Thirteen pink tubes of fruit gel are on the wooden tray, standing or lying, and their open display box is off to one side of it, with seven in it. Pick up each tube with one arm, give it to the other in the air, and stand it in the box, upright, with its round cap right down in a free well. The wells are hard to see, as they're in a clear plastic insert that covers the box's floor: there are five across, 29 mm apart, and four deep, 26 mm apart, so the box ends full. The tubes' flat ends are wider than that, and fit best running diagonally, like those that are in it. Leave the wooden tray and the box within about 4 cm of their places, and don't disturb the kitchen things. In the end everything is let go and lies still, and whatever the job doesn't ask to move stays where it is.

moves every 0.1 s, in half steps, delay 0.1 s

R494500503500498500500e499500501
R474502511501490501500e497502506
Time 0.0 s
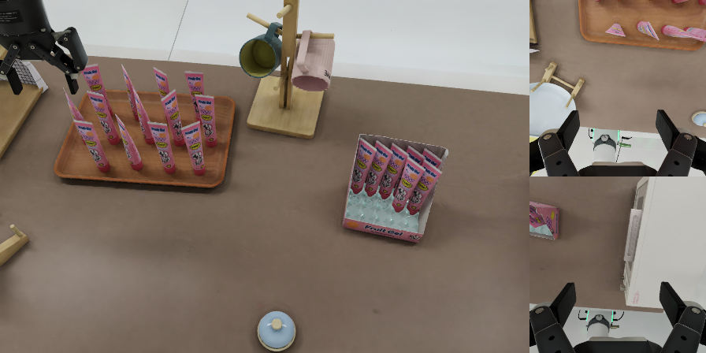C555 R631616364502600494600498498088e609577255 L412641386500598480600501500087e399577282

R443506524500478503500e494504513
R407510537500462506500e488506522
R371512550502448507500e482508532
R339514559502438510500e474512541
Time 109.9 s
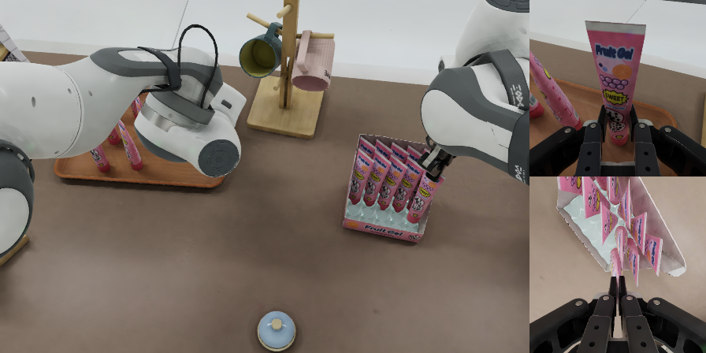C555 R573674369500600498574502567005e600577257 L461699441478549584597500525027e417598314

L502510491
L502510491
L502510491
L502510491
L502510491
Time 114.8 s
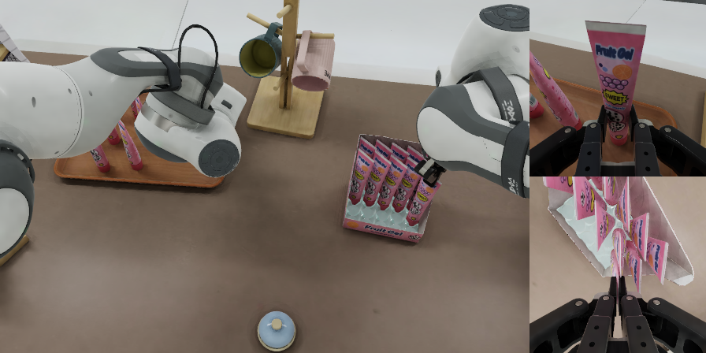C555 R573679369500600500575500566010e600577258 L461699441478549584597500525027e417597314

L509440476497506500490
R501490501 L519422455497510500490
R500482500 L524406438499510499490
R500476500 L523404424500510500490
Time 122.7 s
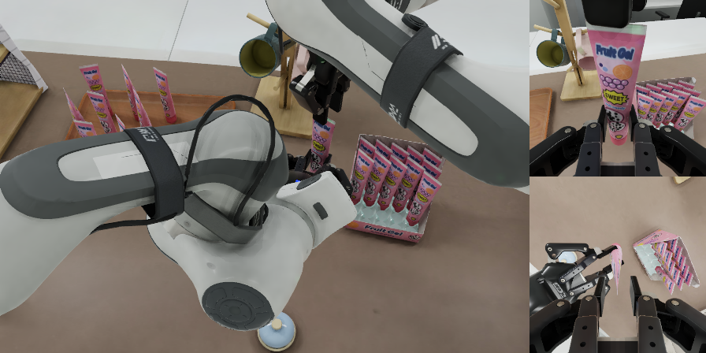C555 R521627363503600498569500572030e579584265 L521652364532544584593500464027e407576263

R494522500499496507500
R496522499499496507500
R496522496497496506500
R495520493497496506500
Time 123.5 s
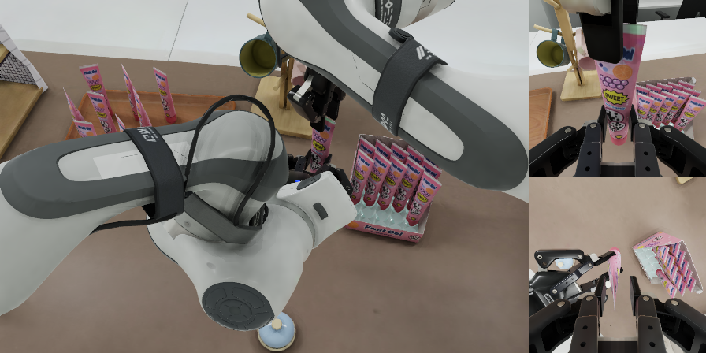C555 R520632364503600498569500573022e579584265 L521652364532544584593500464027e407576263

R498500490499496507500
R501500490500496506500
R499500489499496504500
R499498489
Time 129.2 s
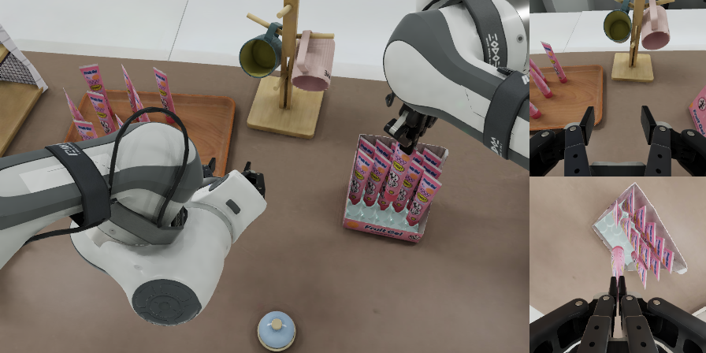C555 R557655369502600497577500564005e596578258 L484665370512549586599501485057e399575253

R536546487506490500495 L438522530501492496500
R524544489506488500495 L436524531501490496500
R518550492506488500495 L427530536501488496500
R515540492504488498495 L443524530501492496500
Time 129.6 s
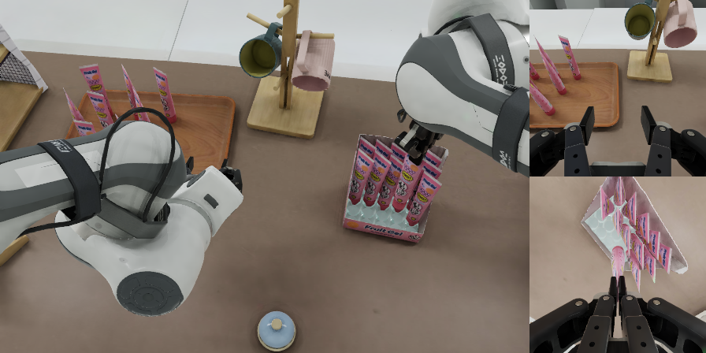C555 R562662369502600498578500563005e598578257 L474670375507549587600501491057e398575254

R513536495504488498495 L442528531501490496500
R511530499504488498495 L439530534501490496500
R510532504504488498495 L431538540500488497500
R509528502504488498495 L446532535500490497500
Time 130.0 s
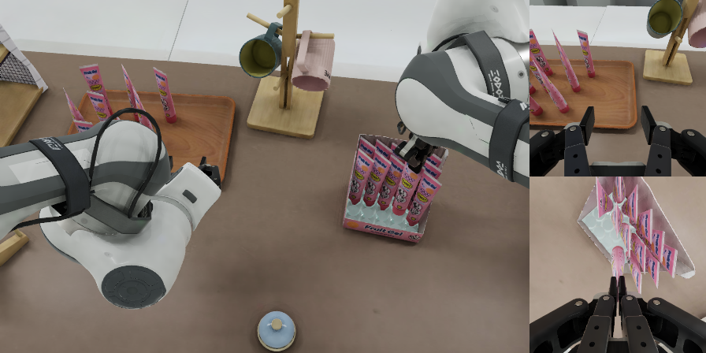C555 R563667368502600498577500563005e598578257 L463673378502549587600501497057e398575255

R507528504504488498495 L444536538500490497500
R506526505504490498495 L443540542501490499500
R505528507504490498495 L430548547501488499500
R506524505504490498495 L445542542500490500500
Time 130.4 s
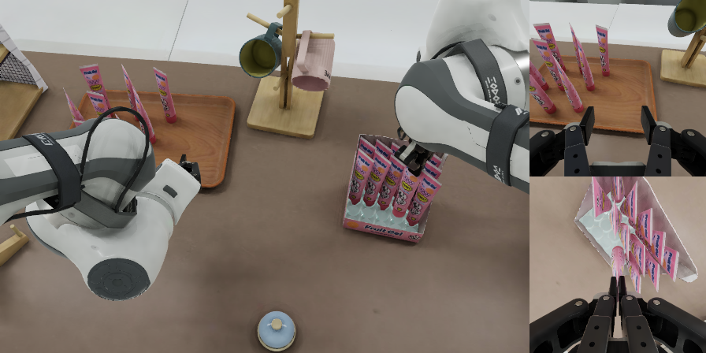C555 R564669369502600498577499564005e598578258 L454677382497549587600500503057e398575257

R506522505503490500495 L444542544499488499500
R506520505503490500495 L441542547501488499500
R503520506503490500495 L432544551501486499500
R502518504503490500495 L448538545501490499500
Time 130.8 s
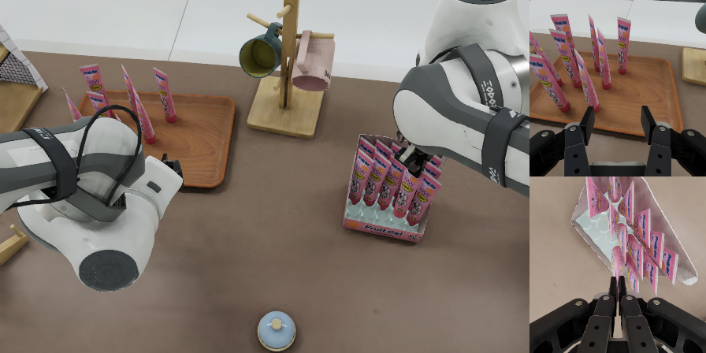C555 R564671369503600498577499564005e597578258 L444682386492550586600501509057e399575261

R500518503503490500495 L454540545501490499500
R500516503503490500495 L461536546503492497500
R500516503503490503495 L465534547503494497500
R500516503503490503495 L468532547503494497500
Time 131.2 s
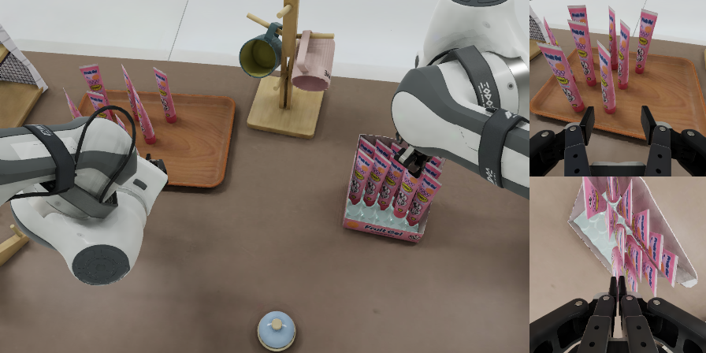C555 R564672370504600499577498564005e597578259 L435687389487551585599501515057e399575265

R500514503503490503495 L481526542
R500514500501490501495 L492526541
R497512500501490501495 L499524540
R497512500501490501495 L502526540
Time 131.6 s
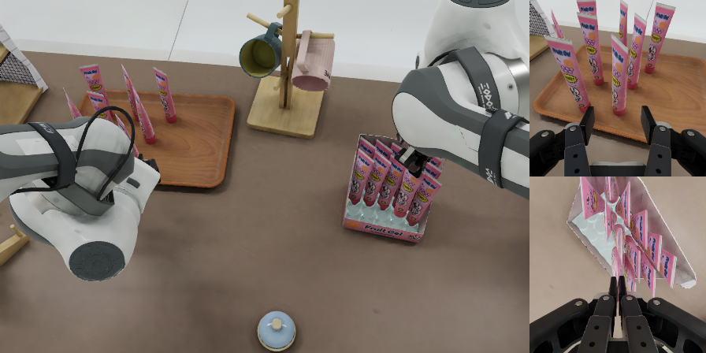C555 R565672370504600499577498564005e596578259 L431690391485551585598501517057e400575268

R497512500501490501495 L499526540
R499510499501492501495 L500524538
R499508499 L500524538
R499502499 L503526538
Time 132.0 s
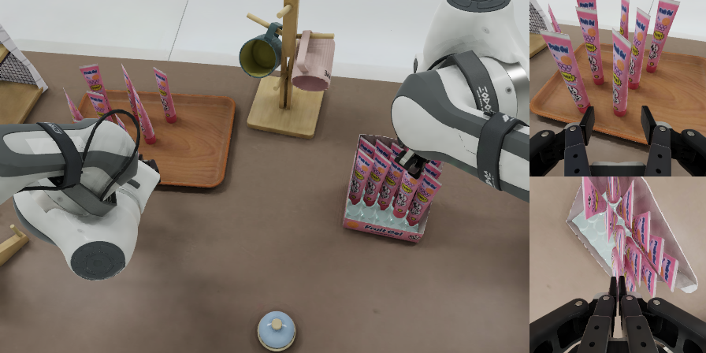C555 R565674370503600500575498566005e596578259 L430692393484551585598501518057e401576271

L505522537
L504518534
R499496499 L506514532
R499496499 L506510529
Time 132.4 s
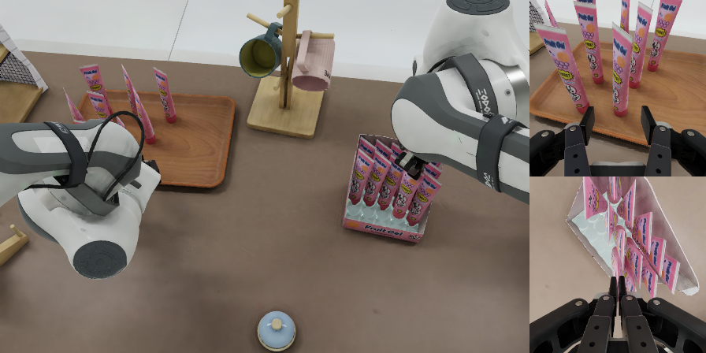C555 R565674370503600500574498567005e596578259 L430694394484551585598501518057e402576273

R499496499 L504508528
R499496499 L504508528
R499498499 L504510525
R499498499 L504510517
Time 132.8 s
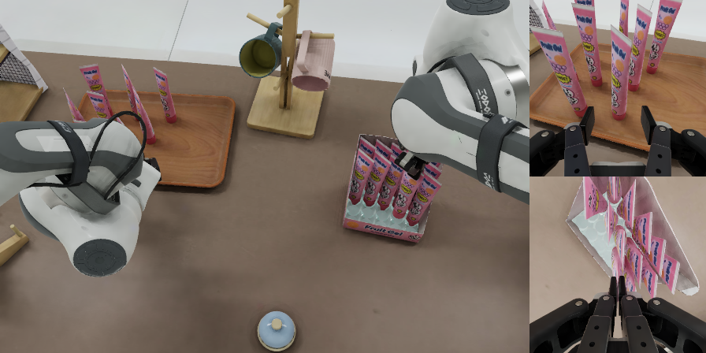C555 R565674370503600500574498567005e596578259 L430694396485550585599500517057e402576275

R499498499 L505508510
R499498499 L503502503
R499498499 L503496497
R499498499 L501492496
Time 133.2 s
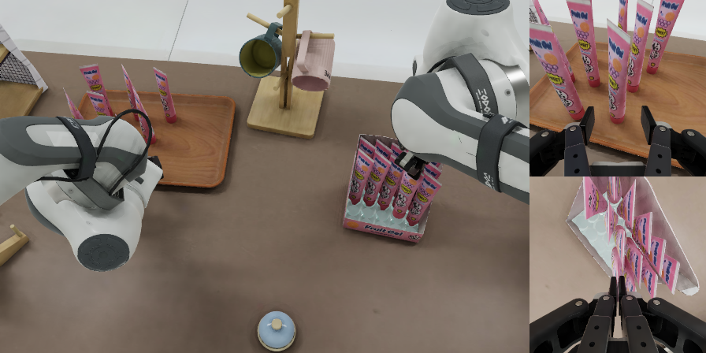C555 R565674370503600500574498567005e596578259 L430696398485550585598500517057e403577278

R499498499 L501492496
R499498499 L501492496
L500492494
L498492496
L498492496
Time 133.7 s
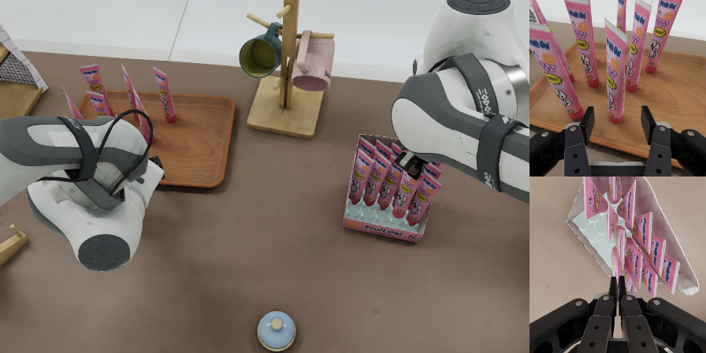C555 R565674370503600500574498567005e596578259 L431696398485550585599500517057e403577279

L498492496
L498492496
L497494494
L497498494
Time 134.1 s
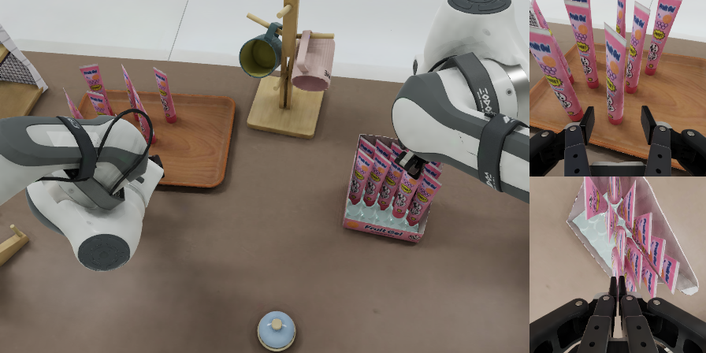C555 R565674370503600500574498567005e597578259 L431695398486550586599499517057e403577278

L495502493
L495504493
L497504494
L498502496
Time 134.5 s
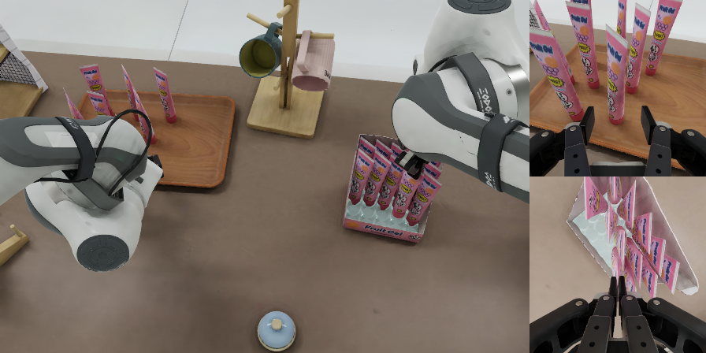C555 R565674370503600500574498567005e597578259 L431695398485550586599500517057e403577278

hold
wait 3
R499502499 L499508516
R500504500 L496516531
R500506500 L494522543
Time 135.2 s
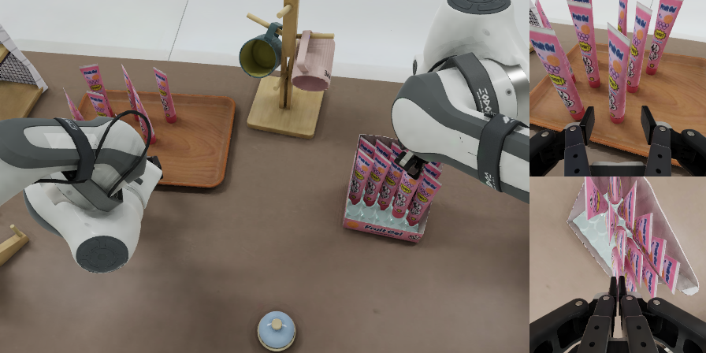C555 R564674370503600500574498567005e597578259 L430695397485550586599500517057e403577277

R500508500 L493530556
R500510500 L496538561
R499510501 L500544562
R500510503 L503542554
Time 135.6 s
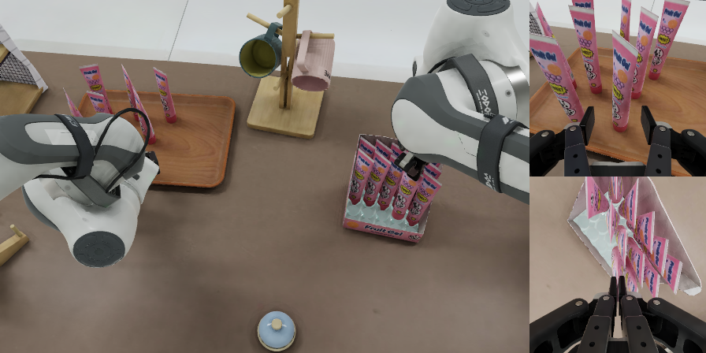C555 R564674370503600499574498567005e597578259 L428695401485549586599500517057e403577280

R499510504 L502538548
R500510506 L502534542
R499512507 L502528537
R499512507 L502526534
